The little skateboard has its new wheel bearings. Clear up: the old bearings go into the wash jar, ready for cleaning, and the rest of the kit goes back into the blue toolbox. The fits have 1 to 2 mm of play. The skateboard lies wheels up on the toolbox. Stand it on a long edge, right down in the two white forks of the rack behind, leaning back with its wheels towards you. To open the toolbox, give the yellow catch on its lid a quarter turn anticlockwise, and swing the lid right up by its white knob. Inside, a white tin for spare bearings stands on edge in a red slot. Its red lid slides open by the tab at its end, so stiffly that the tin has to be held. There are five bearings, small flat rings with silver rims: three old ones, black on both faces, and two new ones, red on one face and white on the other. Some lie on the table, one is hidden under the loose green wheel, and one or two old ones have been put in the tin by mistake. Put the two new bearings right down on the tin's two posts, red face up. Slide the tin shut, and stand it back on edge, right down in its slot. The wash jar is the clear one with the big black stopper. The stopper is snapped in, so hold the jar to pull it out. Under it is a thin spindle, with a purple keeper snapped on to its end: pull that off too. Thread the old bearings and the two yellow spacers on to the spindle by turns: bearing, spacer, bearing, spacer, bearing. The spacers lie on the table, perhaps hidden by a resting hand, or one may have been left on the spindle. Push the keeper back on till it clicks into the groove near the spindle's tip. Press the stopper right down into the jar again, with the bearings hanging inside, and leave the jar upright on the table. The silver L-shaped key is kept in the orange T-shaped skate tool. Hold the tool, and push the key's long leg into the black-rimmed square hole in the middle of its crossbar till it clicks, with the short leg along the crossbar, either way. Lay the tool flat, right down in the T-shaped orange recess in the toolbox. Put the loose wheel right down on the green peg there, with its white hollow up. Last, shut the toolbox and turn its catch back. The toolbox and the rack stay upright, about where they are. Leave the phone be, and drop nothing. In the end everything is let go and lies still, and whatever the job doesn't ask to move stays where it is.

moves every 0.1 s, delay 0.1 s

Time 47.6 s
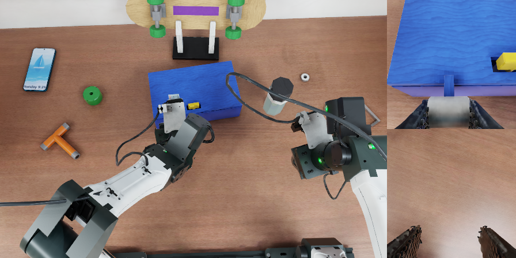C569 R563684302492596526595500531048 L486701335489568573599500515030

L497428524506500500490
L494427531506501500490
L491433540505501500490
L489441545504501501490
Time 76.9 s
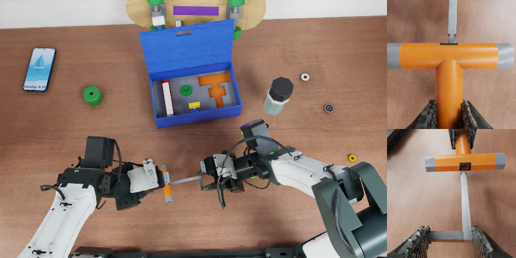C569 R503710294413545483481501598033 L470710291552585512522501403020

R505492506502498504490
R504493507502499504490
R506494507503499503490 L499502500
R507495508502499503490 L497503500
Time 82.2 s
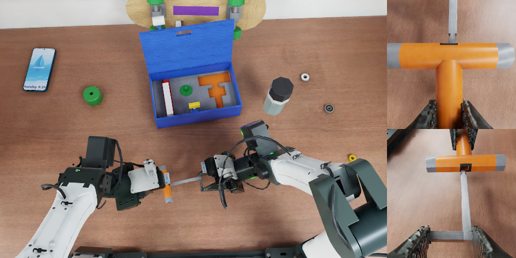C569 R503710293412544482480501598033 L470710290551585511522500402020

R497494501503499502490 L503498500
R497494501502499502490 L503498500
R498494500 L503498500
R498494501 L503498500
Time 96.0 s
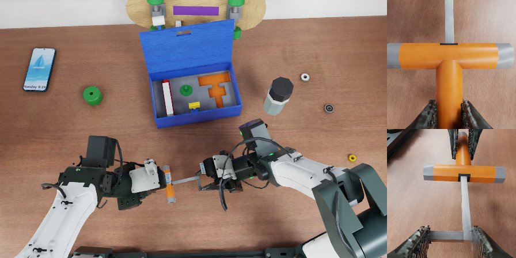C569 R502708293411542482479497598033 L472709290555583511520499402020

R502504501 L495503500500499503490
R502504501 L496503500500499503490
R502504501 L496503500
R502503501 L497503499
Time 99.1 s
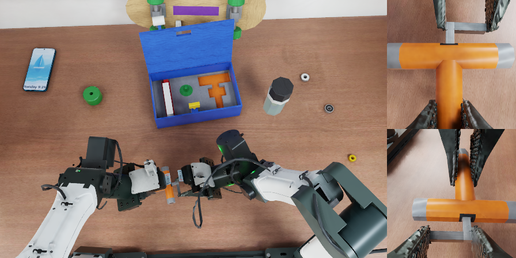C569 R488709290410541484481496598033 L472709290554583510521499402020

R484485491500493505490 L529476499502507481490
R485485492500493505490 L528476499502507481490
R485485492500494505490 L528476499502507481490
R485485492500494505490 L528476499502507481490
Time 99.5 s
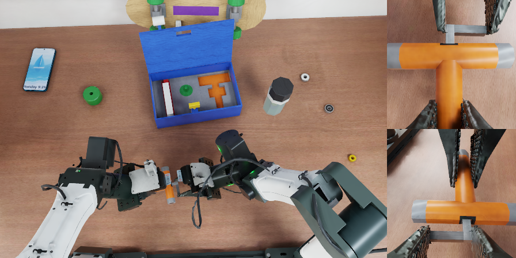C569 R488709290410541484480496598033 L472709290555583510521499402020

R486485492500494505490 L528476499503507481490
R486485492500494505490 L528476499502507481490
R486485492501494505490 L528476499502507481490
R486485492500494505490 L528476499503507481490
R486485492500494505490 L528476499503507481490
R486485492500494505490 L528476499502507481490
R486486491501494505490 L531474497502508479490
R486486490501493505490 L533471496502508477490
R487486489502493506490 L535470495502509475490
R487486489502493506490 L536469495502509474490
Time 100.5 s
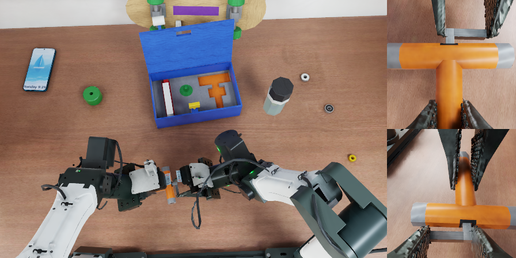C569 R487709289410541483480496598033 L472709290555583510521498402020

R486485487501492506490 L538467495502509473490
R485484486501492506490 L540465495502510472490
R484482485501491507490 L542462494502510470490
R484482485501491507490 L541462495502510470490
R484483485501491507490 L541463495502510470490
R485483485501491507490 L541463495502510470490
R485483485501491507490 L541463495502510470490
R484483485501491507490 L541463494502510470490
R484483485501491507490 L541463495502510470490
R484483485501491507490 L541463494502510470490
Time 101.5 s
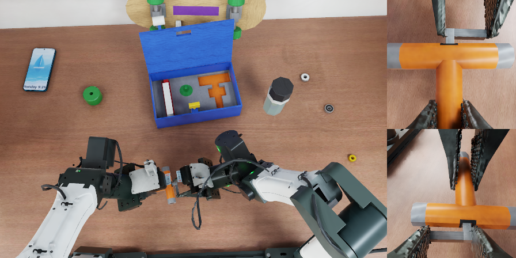C569 R487709289410540484480495598033 L472709290555583510521498402020

R484483485501491507490 L541463495502510470490
R484483485501491507490 L541463495502510470490
R484483485501491507490 L541463495502510470490
R484483485501491506490 L541463495502510470490
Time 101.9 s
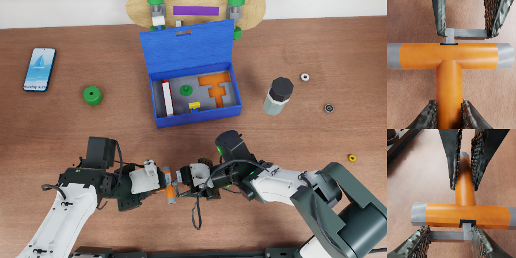C569 R487709289410540484480495598033 L472709290555583510521498402020

R489488490500494503490 L541462495502510470490
R494494496500498501490 L541463494502510470490
R497498500500501498490 L541462495503510470490
R501502505500504496490 L541462496503510471490
R500502505501504496518 L541461496503510471490
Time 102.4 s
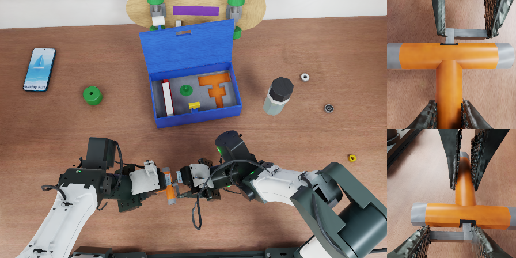C569 R488709289410541483480496598033 L473709289556582510521497402020

R499501506501504497518 L540462497503510471490
R498502505502503497515 L539462496503510472490
R495498507503503499500 L531467495502509476490
R494496508504502500500 L523475495501507483490
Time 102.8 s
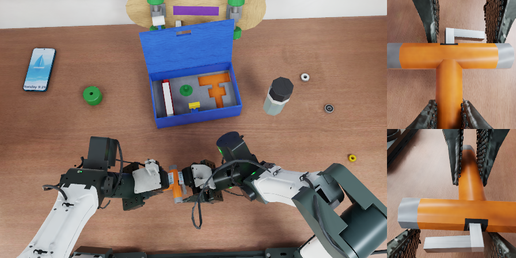C569 R489710288411543483481500598049 L480704290570571509515498401020

R494495509504503500500 L513485496500504489490
R507494511504502501500 L507491497499503494490
R521493512503501501500 L503495498500502497490
R530491512503499503500
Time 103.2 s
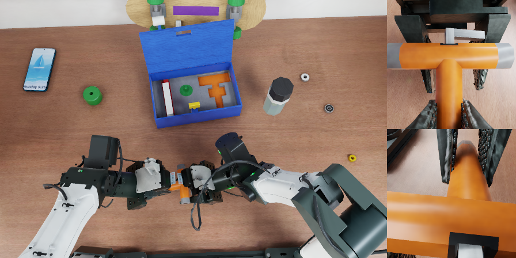C569 R492712288413545482481503598049 L483699289577564506512496401020

R531485512506497506500 L499502499
R518484508507496507500 L494507500499499505490
R505483507509496508500 L489512500499497508490
R499484507508497507500 L482519501498496513490
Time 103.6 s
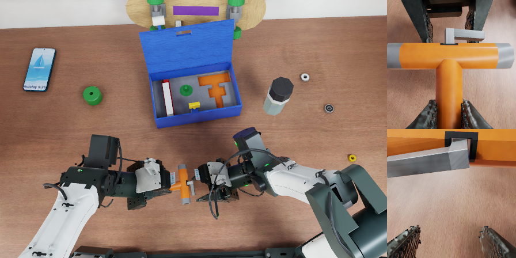C569 R500711289412544481480503598049 L483699288576564506511496401020

R499487508506499505500 L475525502498494518490
R499488508505500504500 L475525501498494518490
R499488509504501503500 L475524501498494517490
R499490508503501503500 L481520500498495512490
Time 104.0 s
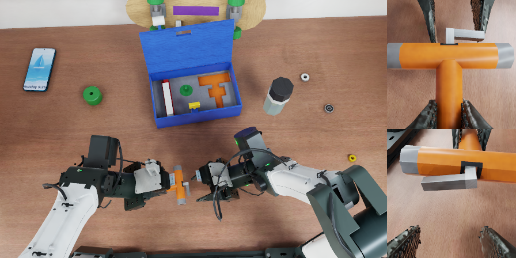C569 R500710289411542481479499598049 L479703289568573508514497401020

R499493506 L485516499498496509490
R499497503 L489513497497497507490
R499498501 L490512497497497505490
L491511497497497505490
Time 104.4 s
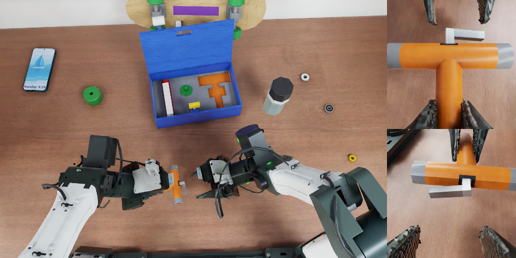C569 R499708291411541482479497598049 L478705289565576509515498401020

L492511496497497505490
L494501507496494505490
L496491518495490505490
L499482531495485505490
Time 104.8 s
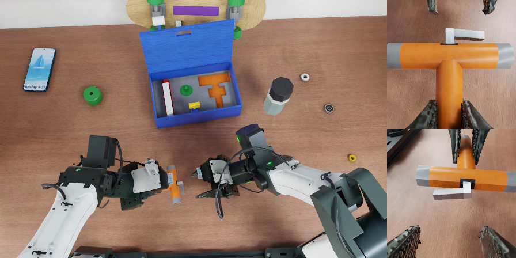C569 R499708291410541482479497598049 L476706290561579508519495402020

L502474544498482505490
L504476540497482505490
L505479540496480505490
L507480542497478505490
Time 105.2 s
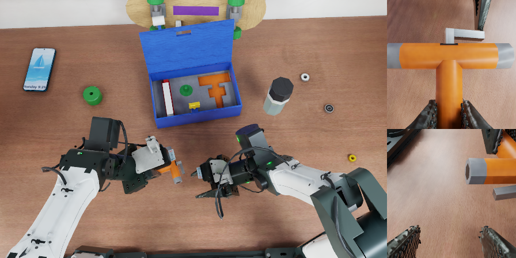C569 R499708291410541483479497598049 L476699302555582516535495406020

L506483537498480504490
L508483539498479504490
L509483542498477504490
L509485538500480503490
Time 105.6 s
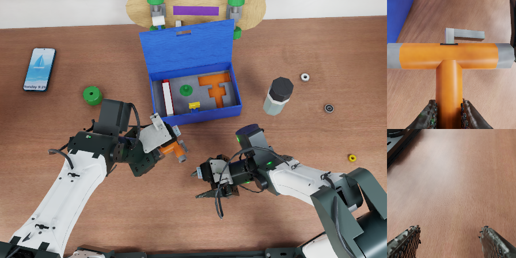C569 R499708291410541483480497598049 L479696312548585521549494413020

L510486539500478503490
L512486541500476503490
L511487536501480502490
L511487537501477502490
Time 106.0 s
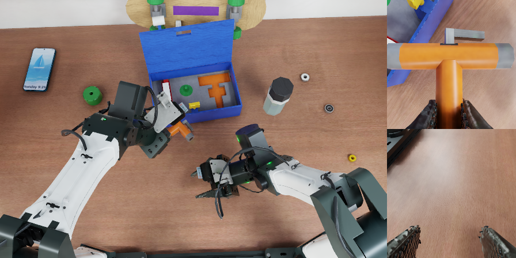C569 R499708291410541483480497598049 L483693323540587528564495424020

L514487540501475502490
L513488533501480501490
L514489534501478501490
L516489538502475501490
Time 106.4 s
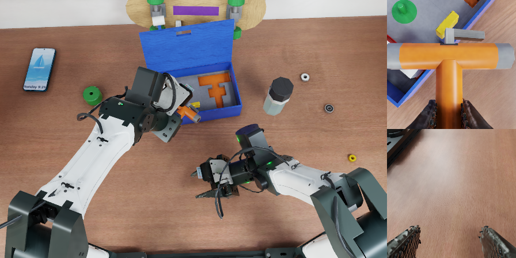C569 R499708291410541483480497598049 L487692333532589534579495439020

L523490542502472501490
L524492541501470502490
L524494539501468502490
L524494539502467501490
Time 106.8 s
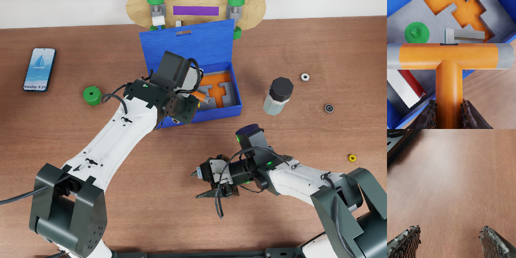C569 R499708291410541483480497598049 L496692344522590538591495459020

L525496537503467501490
L526497536504467501490
L528500533506467501490
L527502530507468501490
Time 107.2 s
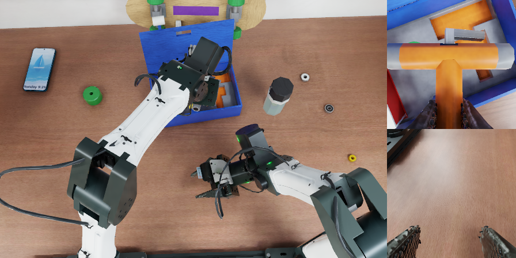C569 R499708291410541483480497598049 L506694354509591540599497485020

L518500522507475500490
L514502518507479500490
L510502516507482501490
L512503515507484501490
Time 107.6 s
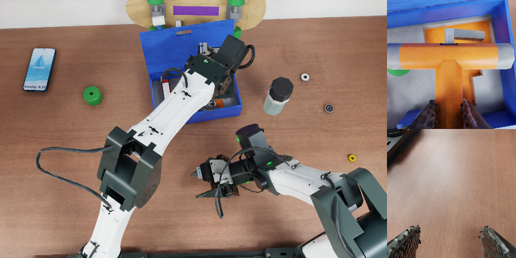C569 R499708291410541483480497598049 L512697359500591542600498505020

L511504511506487501490
L507503508506490501490
L503501507506493502490
L501501507506495502490
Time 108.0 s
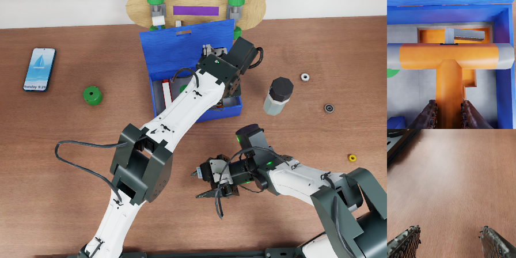C569 R499708291410541483480497598049 L514701360496590543599498513020

L502503507506496502490
L501508504504496502490
L499512501503497503490
L499512499502497504490
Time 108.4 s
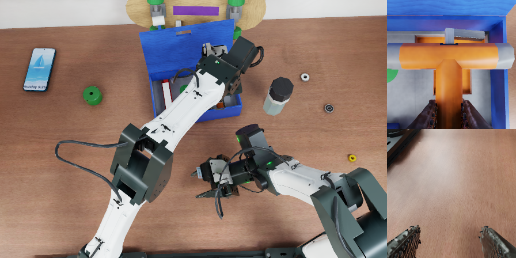C569 R499708291410541483480497598049 L515701362498589546599495515020

L498509499502497504490
L499505500502497504490
L499505500502498504490
L500504500502498504490
L499504500502498504490
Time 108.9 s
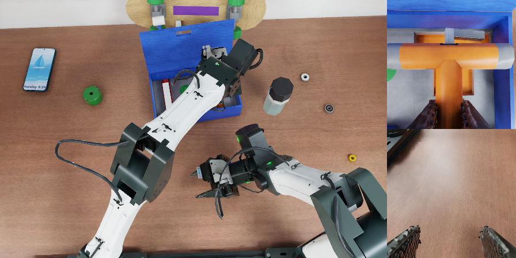C569 R499708291410541483480497598049 L515702362497589546599496515020

L500503500502498503490
hold
hold
hold
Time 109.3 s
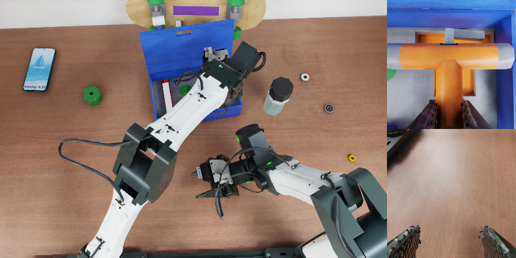C569 R499708291410541483480497598049 L515703362493588547599499516020

hold
hold
hold
L504504501500501501490
L508507502
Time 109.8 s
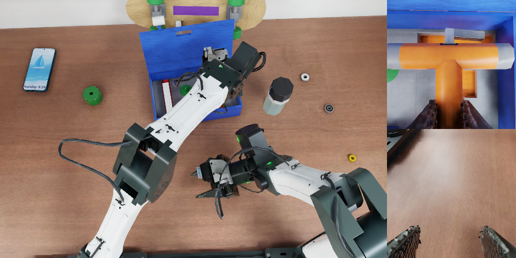C569 R499708291410541483480497598049 L515703362493588547599499517020

L508511502
L507509503
L505504507
L501506506
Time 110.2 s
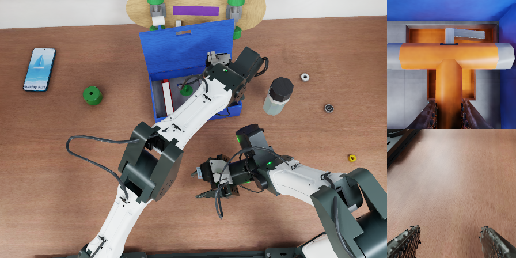C569 R499708291410541483480497598049 L517708362493588547599499516020

L498510504
L497510503
L496509503
L496508503
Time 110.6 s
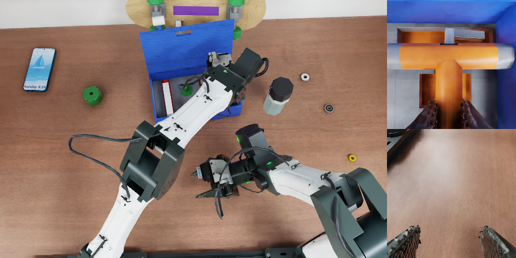C569 R499708291410541483480497598049 L518711363493588548599499516020

L496510503
L496511503
L496509502
L497507501
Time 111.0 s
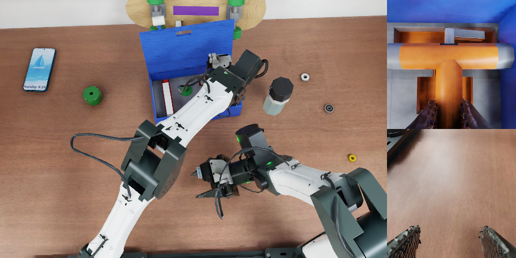C569 R499708291410541483480497598049 L518713364492587548599500516020

L498505500
L498504500
L498503500
L497503500
L498503500
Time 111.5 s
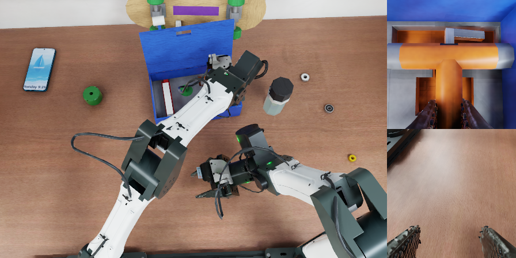C569 R499708291410541483480497598049 L518713364492587548599500516020

L498502500
hold
hold
hold
hold
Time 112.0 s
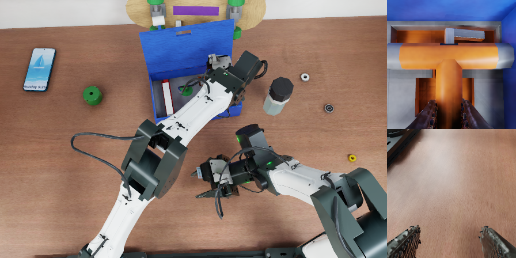C569 R499708291410541483480497598049 L518714364493587548599500516020

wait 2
L498502499
L496502500
L495502500
L494502499
L494504498
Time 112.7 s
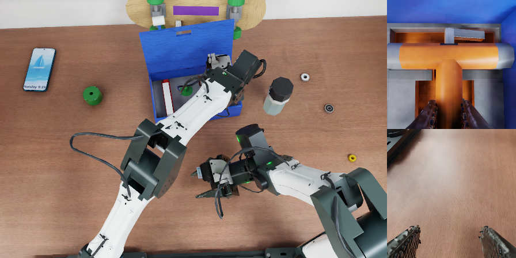C569 R499708291410541483480497598049 L518714365494587548599498515020

L494506498
L495509498
L496511498
L496511498
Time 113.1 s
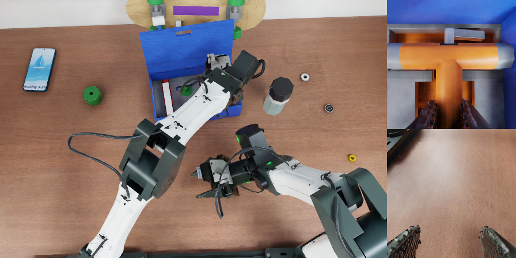C569 R499708291410541483480497598049 L517714365495587549599498515020

L496511497498499502490
L496511497498499502490
L496511497498499502490
L496511497498499502490
L496510497498499502490
L496510497498499502490
L496510497498499502490
L496508497498499502490
L496505497498500502490
L496502497
L496499497
L495499497
L495499497
L493500497
L492500496
L492502496
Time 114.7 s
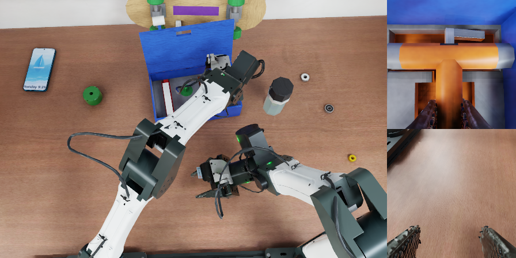C569 R499708291410541483480497598049 L517714365495587549599497515020

L493505496
L495507496498500502490
L496509496498500502490
L496509496497500503490
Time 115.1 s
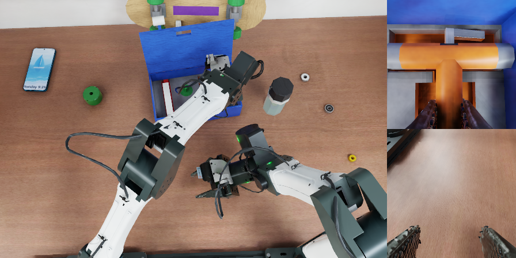C569 R499708291410541483480497598049 L517714365496587550599497515020

L495510495497500503490
L496509497498500502490
L496509496498500502490
L495510495497500503490
L495510495497500503490
L495510495497500503490
L495509496497500503490
L495507496497500503490
L496503497498500503490
L496500497498500502490
L496498497498500502490
L494498496498500502490
L492499494498500502490
L493502495
L494504495
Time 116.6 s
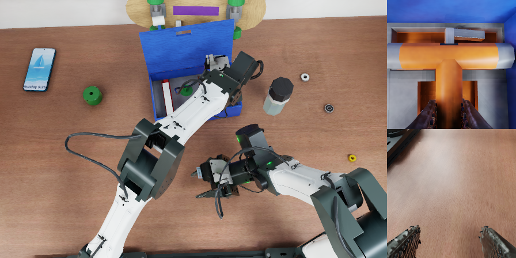C569 R499708291410541483480497598049 L516715364495587548599498515020

L498503498
L500505497
L499505497
L499505497
L499505497
L499505497
L499505497
L499505497
L499505497
L499505497
L499505497
L499505497499499501514
L499505497499499501512
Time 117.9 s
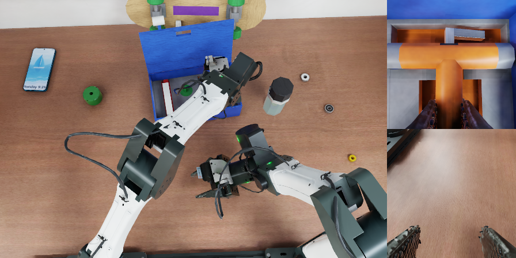C569 R499708291410541483480497598049 L516715364495587548599498515021

L499505497499499501510
L502501498
L503501498
L503501499
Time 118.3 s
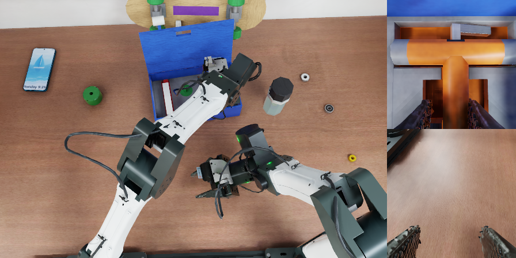C569 R499708291410541483480497598049 L515716364493588548599499515031

L505496501501500499500
L507491503502500499500
L508487505503500498500
L510483507504500497500
L509470506504500498500
L508458505503500498500
L495438504505499497500
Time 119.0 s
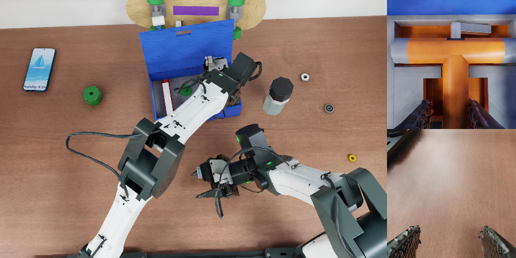C569 R499708291410541483480497598049 L515715362493589544599501514031

L482421507508499495500
L483426509509498495509
L486430513511498495509
L484440515513499493505
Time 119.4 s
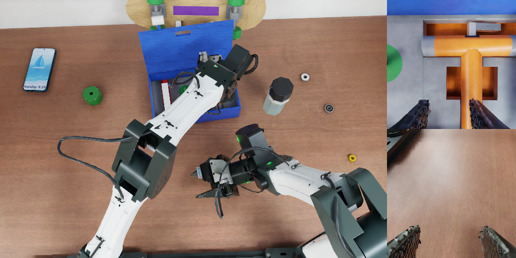C569 R499708291410541483480497598049 L509706362492591541599502516040

L478447509512501493500
L469444507512501493500
L475442509512501492500
L475445508512502493506
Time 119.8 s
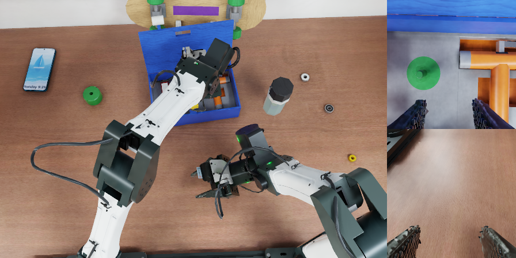C569 R499708291410541483480497598049 L498702362492590543598500518040

L475452506511503493506
L469455505510503493500
L476455507510503494500
L476455507510503495506
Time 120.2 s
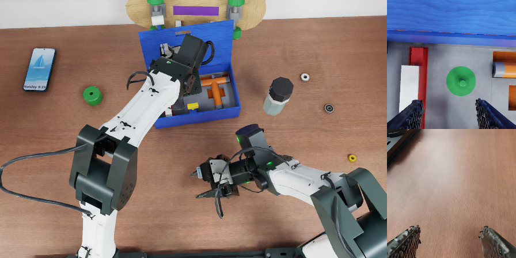C569 R499708291410541483480497598049 L485700362494590544598497519045

L475456506510504495506
L469457506509503495500
L476457508509503496500
L477460508509503497507
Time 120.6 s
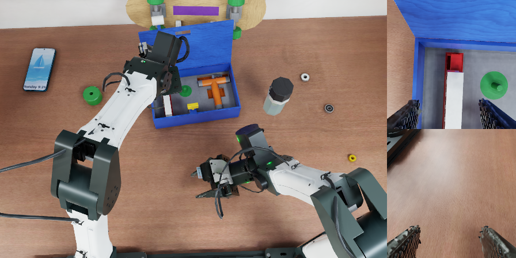C569 R499708291410541483480497598049 L473698362494590543598496520051

L475464506507504497507
L468466505506504498500
L475465507507503498500
L476466506506503498506
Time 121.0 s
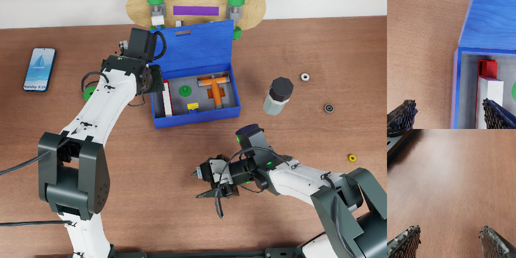C569 R499708291410541483480497598049 L461699362494592540598497520058

L475467506504504499506
L469468507503504499500
L475465513506503499500
L476467518506503499506
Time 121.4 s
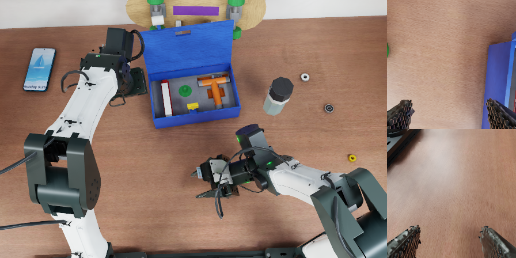C569 R499708291410541483480497598049 L450699359494595532598500521063

L474473517503504499506
L468479516500503499500
L474478517503503499500
L474477518503503499507
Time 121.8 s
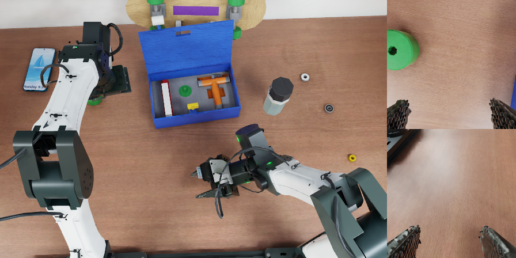C569 R499708291410541483480497598049 L438701358494597522598501521069

L472477517501504498507
L467479518500503498500
L473479519503503499500
L481483519505503500500
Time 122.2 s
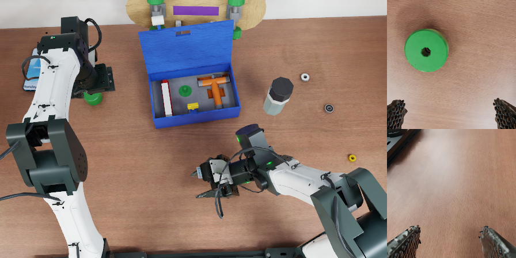C569 R499708291410541483480497598049 L427702358496599511598502521075

L487485518506504500500
L489487517505503499500
L488487516505502499500
L492486517507502500500
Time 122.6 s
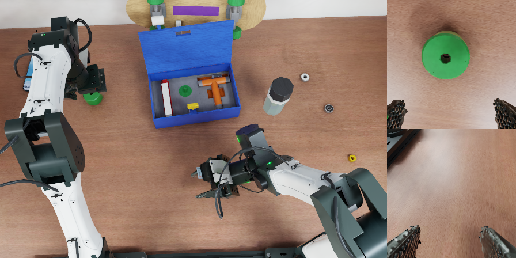C569 R499708291410541483480497598049 L423706358497600505598502519075

L497484518509502500500
L501484518510502501500
L501486518510501501500
L502489514508501500500
